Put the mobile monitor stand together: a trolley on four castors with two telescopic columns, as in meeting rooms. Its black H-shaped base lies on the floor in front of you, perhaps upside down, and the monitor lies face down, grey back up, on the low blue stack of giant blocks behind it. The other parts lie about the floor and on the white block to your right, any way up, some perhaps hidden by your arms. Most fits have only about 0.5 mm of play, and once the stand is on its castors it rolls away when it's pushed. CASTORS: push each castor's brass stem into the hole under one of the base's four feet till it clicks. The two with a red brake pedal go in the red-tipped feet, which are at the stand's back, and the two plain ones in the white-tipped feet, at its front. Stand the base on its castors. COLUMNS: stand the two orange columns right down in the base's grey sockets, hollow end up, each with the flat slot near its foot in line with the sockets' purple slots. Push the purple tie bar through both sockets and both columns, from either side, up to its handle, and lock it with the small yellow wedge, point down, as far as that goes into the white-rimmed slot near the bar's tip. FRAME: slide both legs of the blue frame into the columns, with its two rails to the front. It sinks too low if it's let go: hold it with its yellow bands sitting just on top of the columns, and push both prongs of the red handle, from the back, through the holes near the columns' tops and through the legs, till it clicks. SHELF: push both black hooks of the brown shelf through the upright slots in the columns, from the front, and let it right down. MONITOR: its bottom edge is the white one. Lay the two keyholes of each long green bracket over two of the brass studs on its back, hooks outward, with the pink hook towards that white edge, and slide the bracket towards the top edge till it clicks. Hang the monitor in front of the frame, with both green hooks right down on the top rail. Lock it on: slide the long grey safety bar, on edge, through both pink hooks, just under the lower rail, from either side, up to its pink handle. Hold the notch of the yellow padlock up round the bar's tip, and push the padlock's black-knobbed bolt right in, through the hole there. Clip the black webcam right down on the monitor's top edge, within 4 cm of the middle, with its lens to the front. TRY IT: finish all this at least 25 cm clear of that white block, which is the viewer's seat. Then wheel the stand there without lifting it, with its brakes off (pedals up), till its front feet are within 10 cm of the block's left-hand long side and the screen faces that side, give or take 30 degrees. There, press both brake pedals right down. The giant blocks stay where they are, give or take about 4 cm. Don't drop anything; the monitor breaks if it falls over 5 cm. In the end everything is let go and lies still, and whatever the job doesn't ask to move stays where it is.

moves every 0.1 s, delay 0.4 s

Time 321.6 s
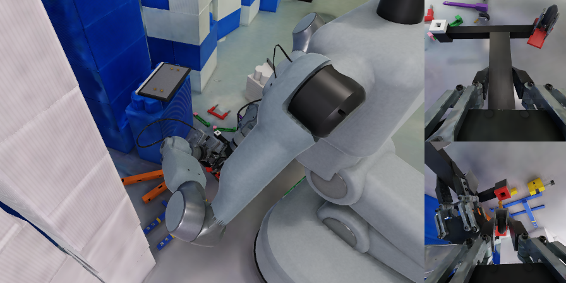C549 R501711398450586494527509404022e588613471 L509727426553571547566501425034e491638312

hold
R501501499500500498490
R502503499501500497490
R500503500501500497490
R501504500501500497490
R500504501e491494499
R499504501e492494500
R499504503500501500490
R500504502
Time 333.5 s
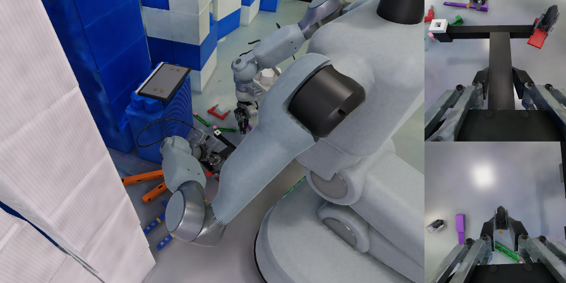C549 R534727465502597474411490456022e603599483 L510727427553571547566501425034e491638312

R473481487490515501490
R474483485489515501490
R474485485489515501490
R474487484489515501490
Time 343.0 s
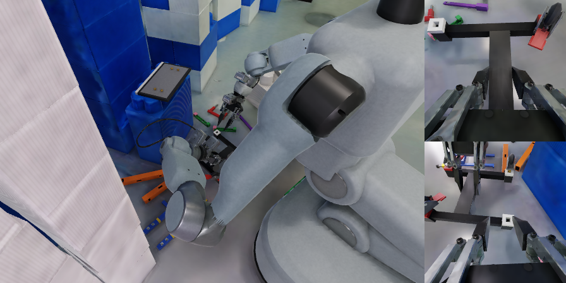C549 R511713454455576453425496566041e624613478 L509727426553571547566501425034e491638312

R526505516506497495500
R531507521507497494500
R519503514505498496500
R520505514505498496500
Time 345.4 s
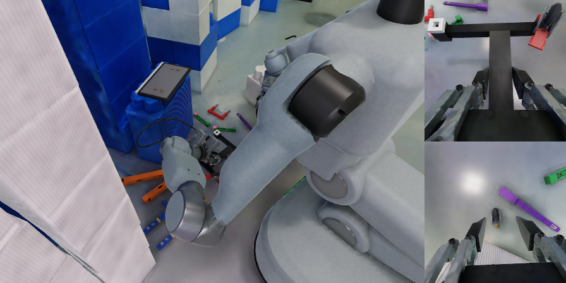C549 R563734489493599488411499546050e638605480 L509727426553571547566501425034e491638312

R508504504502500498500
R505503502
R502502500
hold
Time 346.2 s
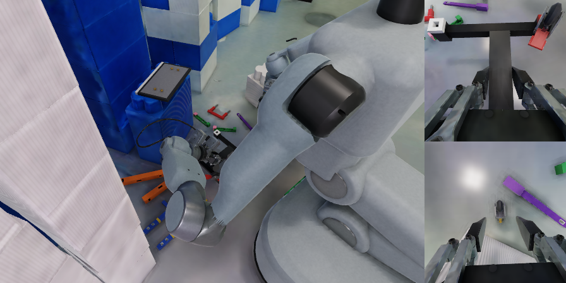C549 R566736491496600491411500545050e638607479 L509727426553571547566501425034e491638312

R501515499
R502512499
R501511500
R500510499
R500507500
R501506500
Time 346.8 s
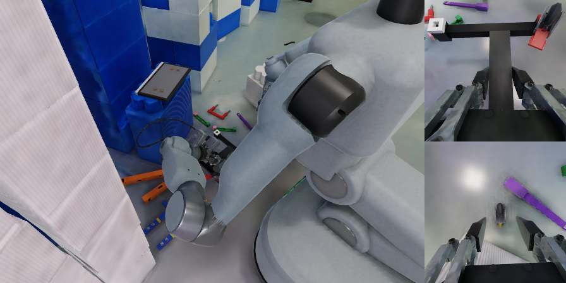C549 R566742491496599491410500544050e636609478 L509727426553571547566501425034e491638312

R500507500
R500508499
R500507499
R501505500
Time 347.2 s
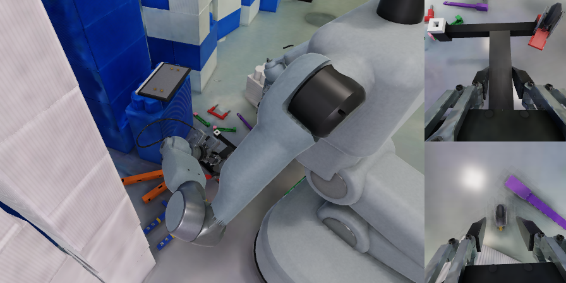C549 R565745491496599491410500544050e634611478 L509727426553571547566501425034e491638312

R501502500500499500460
R500500500500499500460
R500500500500500500461
R500500501500500500479
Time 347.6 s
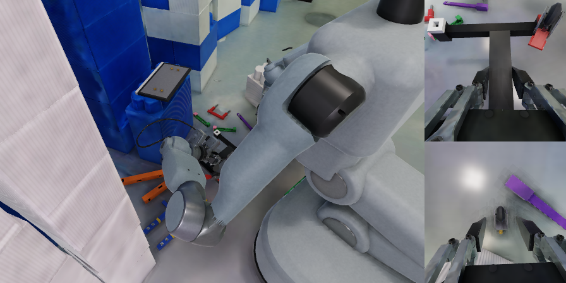C549 R565748490496599490410500544050e633612477 L509727426553571547566501425034e491638312

R500500501500500500479
R500500501500500500479
hold
hold
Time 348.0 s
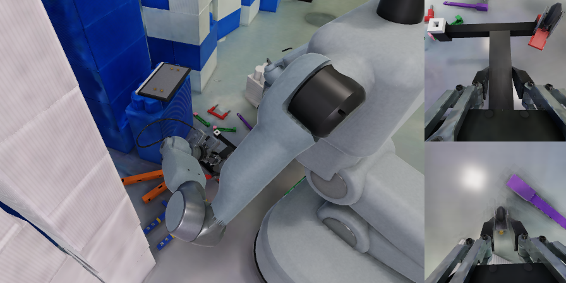C549 R566748490496599490410500543022e633612477 L509727426553571547566501425034e491638312

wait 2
R498486500
R496472498499501501490
R483466494495503504490
R474469488492504507490
R469475485491505508490
R471480486490505508490
R474485488492504507490
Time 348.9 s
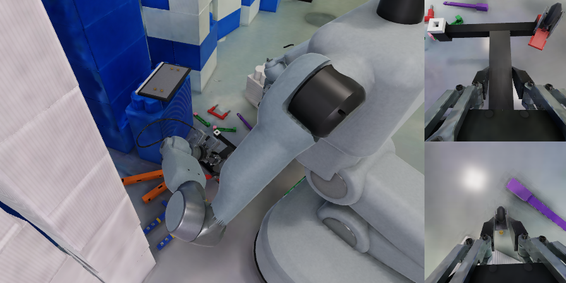C549 R564740489494599487411501545022e635610478 L509727426553571547566501425034e491638312

R475486488492505506490e500509495
R472485484490505507490e500510494
R473486486491505507490
R475486487491505507490
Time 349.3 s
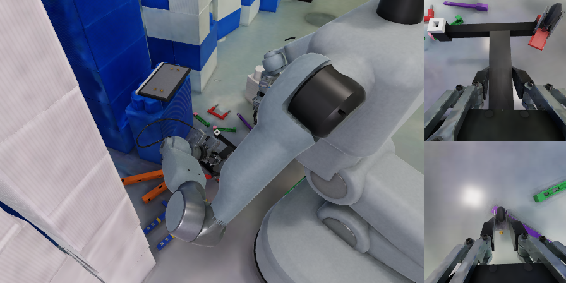C549 R552732482482595475414497551022e636609478 L509727426553571547566501425034e491638312

R473484485490505507490
R475486487492505506490
R474486487492505507490
R473485485490505508490
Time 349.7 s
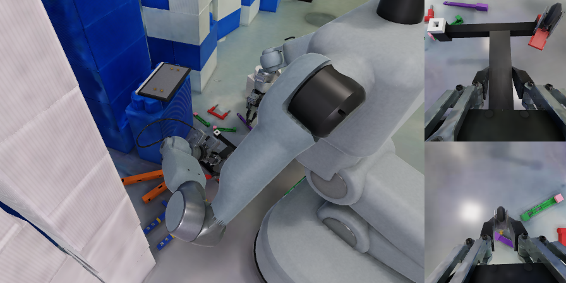C549 R541726476471589464418496557022e635612477 L509727426553571547566501425034e491638312

R475486486491505507490
R475486487491505506490
R472484485490505507490
R474486486492504507490e496514491
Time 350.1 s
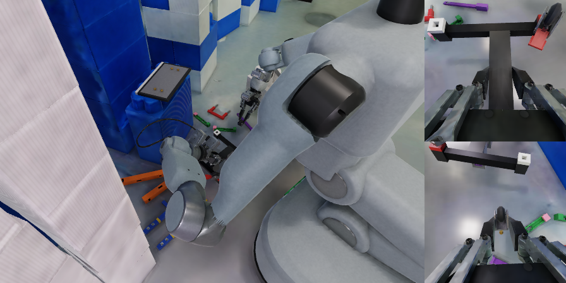C549 R530720469459580456423496563022e634615476 L509727426553571547566501425034e491638312

R475486487492505507490e496515490
R474485486490505507490
R475485487491505506490
R487492493495503503490
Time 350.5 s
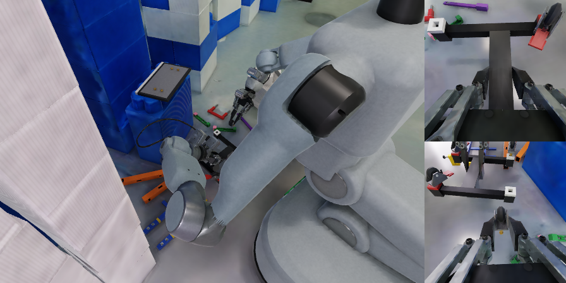C549 R519714464449570449427497568022e631618474 L509727426553571547566501425034e491638312

R489495494496502503490
R486494493495502504490
R485494492495503504490
R489496495496503503490
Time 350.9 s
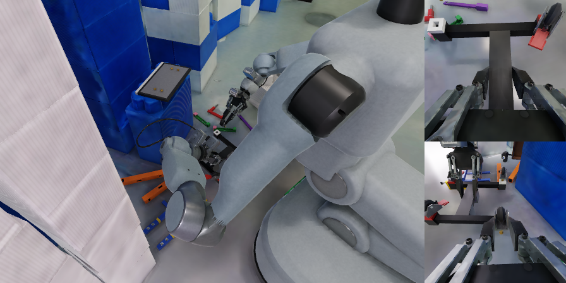C549 R511709458441560445432499573022e629623471 L509727426553571547566501425034e491638312

R492497497497502502490
R494501498
R496504499
R497506499499501501490
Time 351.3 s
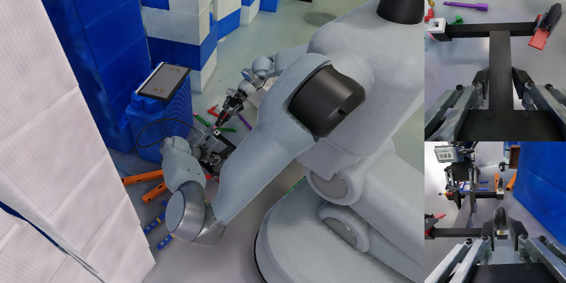C549 R506708456437553444434501575022e628625469 L509727426553571547566501425034e491638312

R498506499
R498507499499500501490
R498504500e496506495
hold
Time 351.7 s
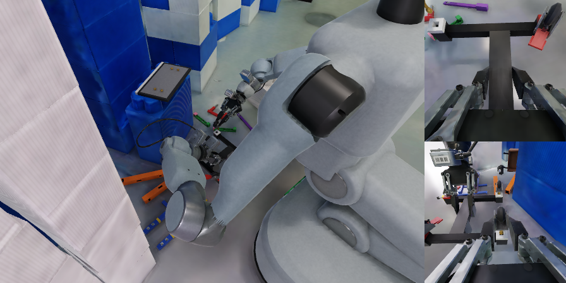C549 R504709455435551444435501576022e626627468 L509727426553571547566501425034e491638312

hold
hold
hold
hold
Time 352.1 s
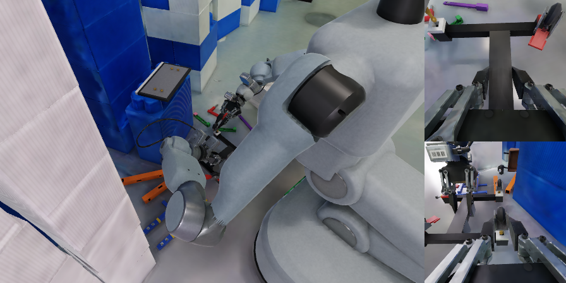C549 R503711454435550443435501576022e625628467 L509727426553571547566501425034e491638312

R498500500500501498490
R497501500501501496490
R497500500
R498501500
R499503500
R500504501
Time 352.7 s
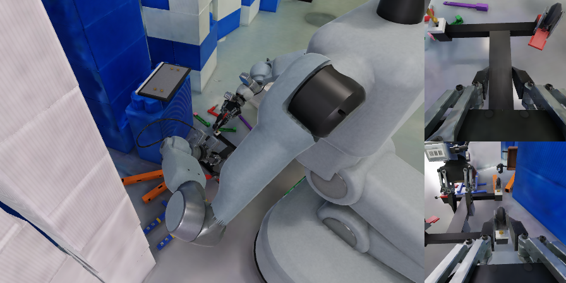C549 R503712454436553444436503577022e625628466 L509727426553571547566501425034e491638312

R500506501
R501508500
R501507501
R501507501
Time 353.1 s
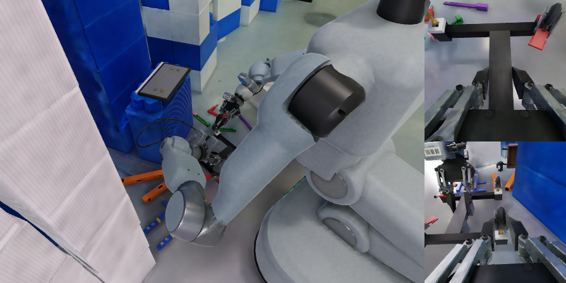C549 R503712454436553444435503576022e624629466 L509727426553571547566501425034e491638312

R501507501
R501506501
R501505501
R501505501
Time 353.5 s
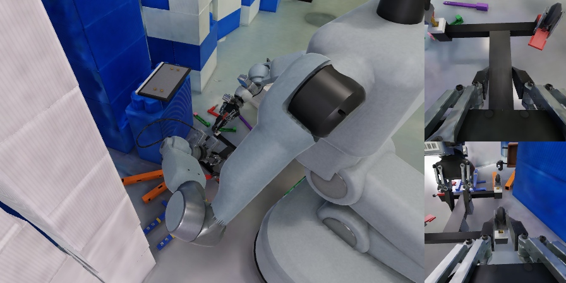C549 R503714454436553444435503576022e623629466 L509727426553571547566501425034e491638312

R501505501
R501505501
R501505501
R502505501
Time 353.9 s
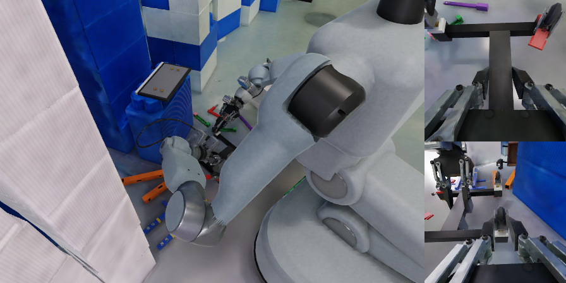C549 R503716454436553444435502576022e622630465 L509727426553571547566501425034e491638312

R502505501
R502505501
R502505501
R502504501
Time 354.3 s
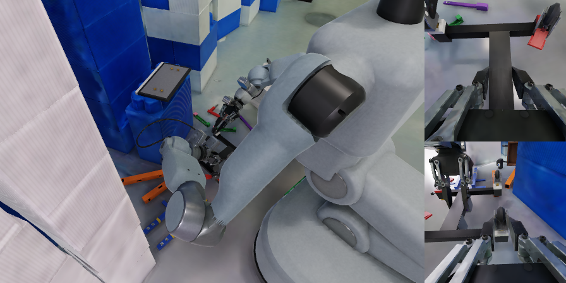C549 R502717454436553444435502576022e621630465 L509727426553571547566501425034e491638312

R502503501
R502503501
R502503501
R502503501
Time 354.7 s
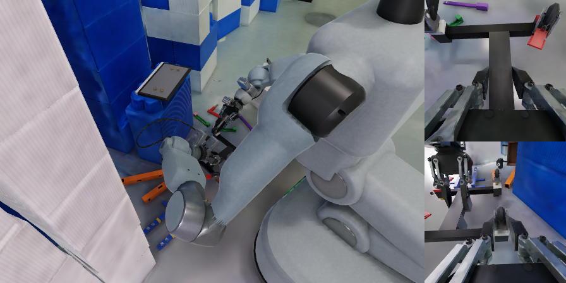C549 R502718454436552444435502576022e620630465 L509727426553571547566501425034e491638312

R502503501
R502503501
R502503501
R502502501
R502502501
R502501501
R502501501
R501501501
R501501501
R501501501
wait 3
R501501501
R501502501
R501503500
R500503500
R500502500
R500502499
hold
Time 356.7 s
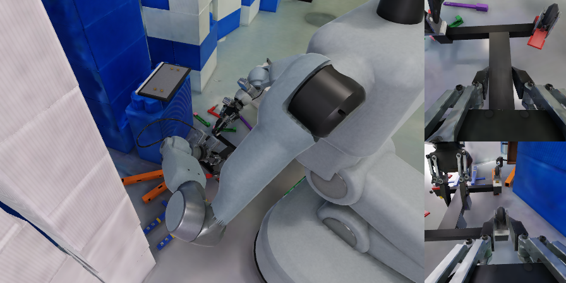C549 R503719454436553444435502576022e620631465 L510727427553571547566501425034e491638312

hold
hold
hold
R500501500500500500517
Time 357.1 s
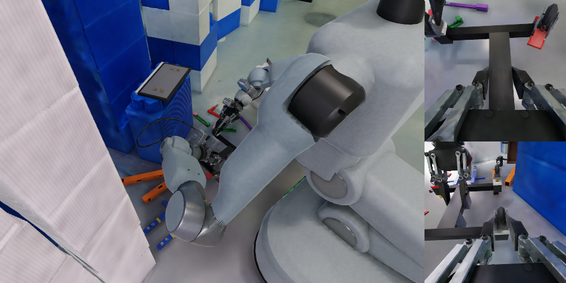C549 R503720454436553444435502576022e620631464 L510727426553571547566501425034e491638312

R500500500500500500517
R500500500500500500515
R497496499500500501505
R497496499
R497495498
R497495498
R506487507
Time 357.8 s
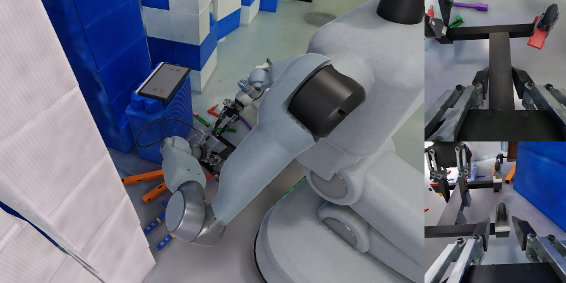C549 R504721455436554445436503577038e620631464 L510727426553571547566501425034e491638312

R516480515
R512471515
R503466507
R484469489499499504500
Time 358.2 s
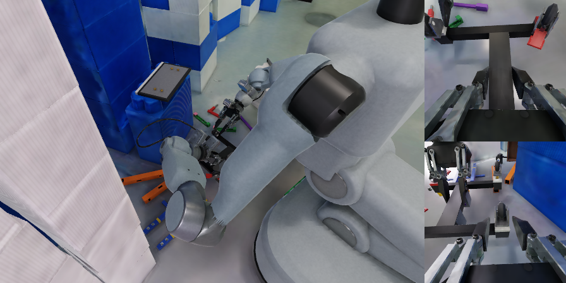C549 R505720455437554444435503576038e622630465 L510727426553571547566501425034e491638312

R473478479500499504500
R475484478499498503500
R475491477499498503500
R472497478e484512490
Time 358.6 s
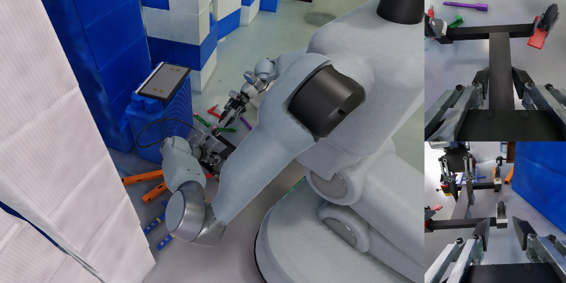C549 R508712459436554445436502577038e627627467 L509727426553571547566501425034e491638312

R470499473e482513488
R470501475
R471504477
R472505476
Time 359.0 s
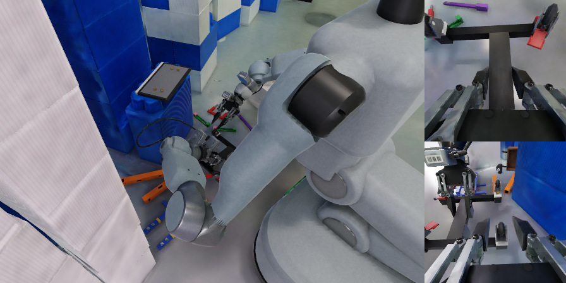C549 R499710451436553445435501576038e623629466 L509727426553571547566501425034e491638312

R474506478500500502500
R477506482
R481505484
R487502489
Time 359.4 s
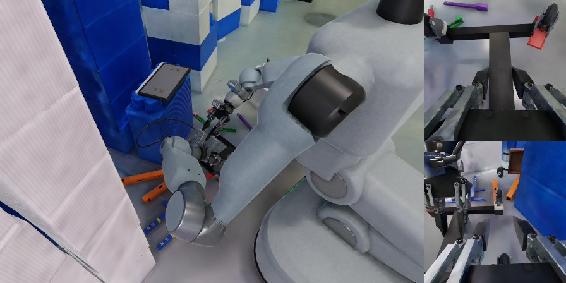C549 R488713441436552444435501576038e615633461 L509727426553571547566501425034e491638312

R489501491
R489501492
R488500491
R491499494
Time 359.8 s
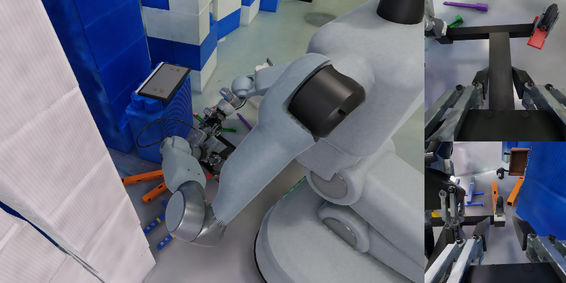C549 R481717435435552445435500576038e608636458 L509727426553571547566501425034e491638312

R492498496
R491498495
R490497494
R491497495
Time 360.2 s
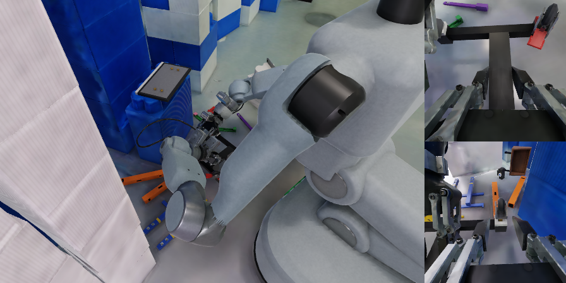C549 R479719433435552445435500576038e605637456 L509727426553571547566501425034e491638312

R492497496
R493496497499499502462
R494494498499499502462
R496494500500500501474
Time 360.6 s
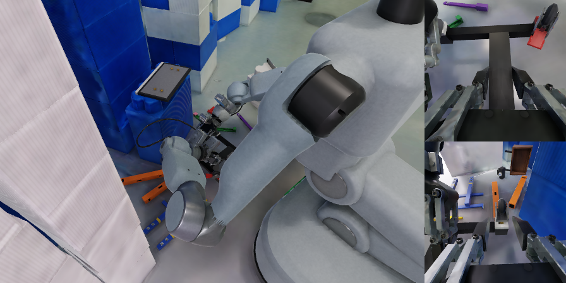C549 R477721431435552445435500576038e603637455 L509727426553571547566501425034e491638312

R496494500500500501479
R496494500500500501479
R496494500500500501479
R496494500
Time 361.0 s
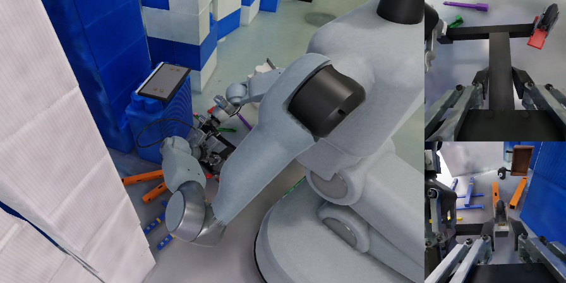C549 R476721430435552444435500576022e601637454 L509727426553571547566501425034e491638312

R496494500
R496494500
R496494500
R496494500
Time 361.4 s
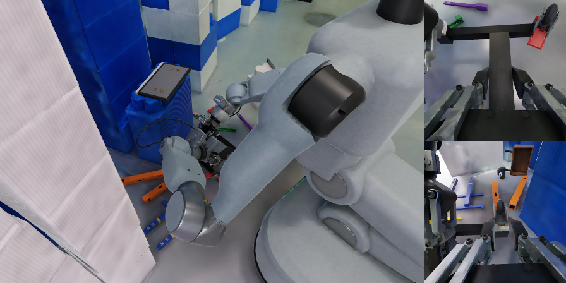C549 R476721430435552444435500576022e601637454 L509727426553571547566501425034e491638312

R497495500
R497496500
R498497499
R498497499
R498497500
R498497500
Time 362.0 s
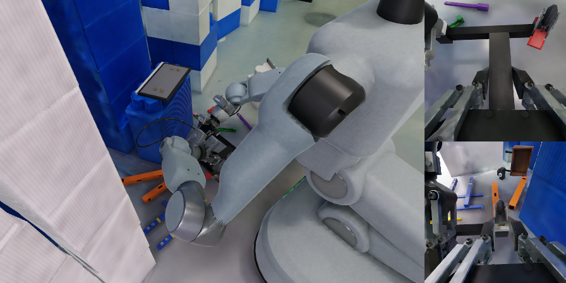C549 R476720431435552444435500576022e601637454 L509727427553571547566501425034e491638312

R498497499
R498497499
R498497499
R498497499
R498497499
R498497499
R498498499
R498499499
R498501499
R498502499
R498504499
R498504500 L502499500
R498505500 L502499501
R500500500 L503498502
R500500500 L503497502
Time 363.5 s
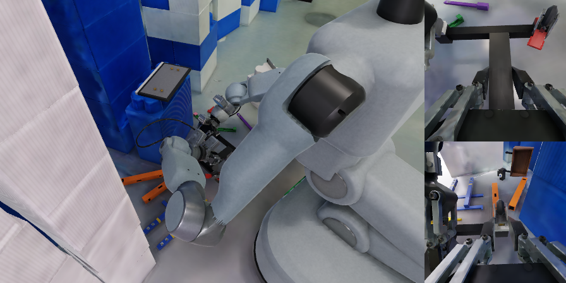C549 R475721430435551444435499576022e601637454 L509727426552571547566501425034e491638312

L503497502
L503498502
L503498502
R500502500 L502498502
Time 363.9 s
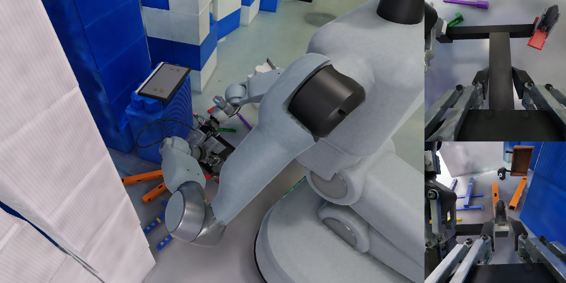C549 R475721430435552444435500576022e600637454 L509727426552571547566501425034e491638312

R501503500 L502498502
R502504500 L503498502
R502505500 L502498502
R502506500 L502497502
R501507500 L502497503
R501508500 L502497503
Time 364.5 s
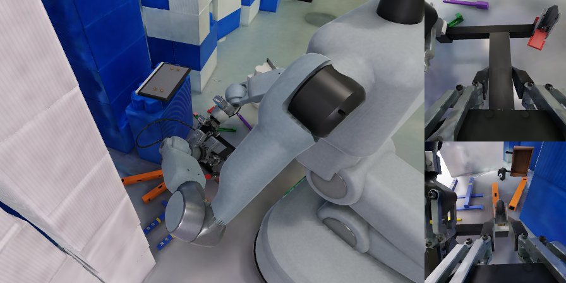C549 R475721430435551444435499576022e601637454 L509728426552571547566501425034e491638312

R501507500 L502497503
R501507500 L502497503
R501507500 L502497503
R502507500 L502496503
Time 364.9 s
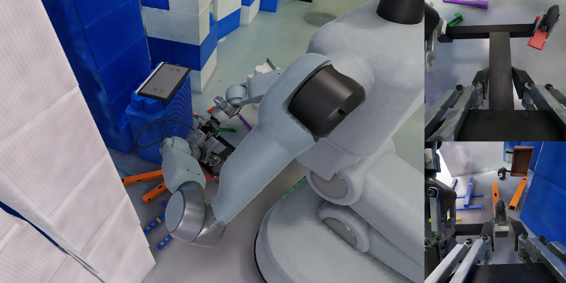C549 R475722430435551444435499576022e600637453 L509728426552572546566501425034e491638312

R502505500 L503496503
R502505500e497497502 L503496503
R502505500e497497502 L502496503
R502504501 L502496504
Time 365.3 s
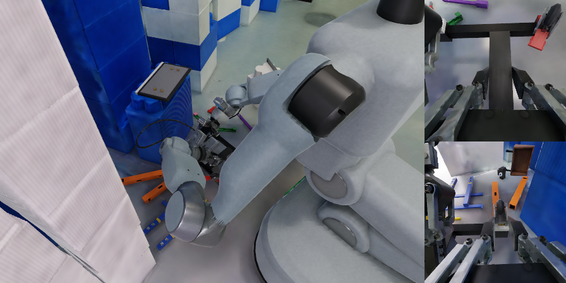C549 R475723430435551444435499576022e599637453 L509728426552572546566501425034e491638312

R501503502 L502495504
R501503502 L502495505
R501503502 L502495505
R502507502 L502501505501500500490
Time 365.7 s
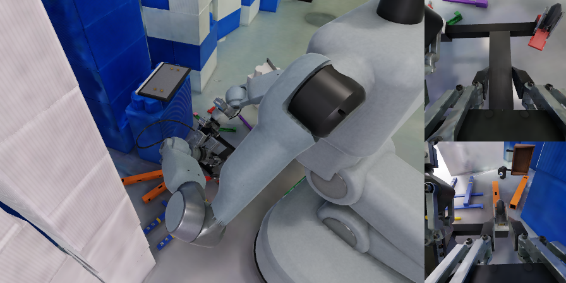C549 R476724429435551444435499576022e599637453 L509728425552572546566500425034e491638312

R503511503 L503507505500500501490
R504515504 L504513505499501502490
R504517503 L504516504498501502490
R504516503 L503516503498500502490
R504514502 L502514502
R503511502 L501511502499499501490
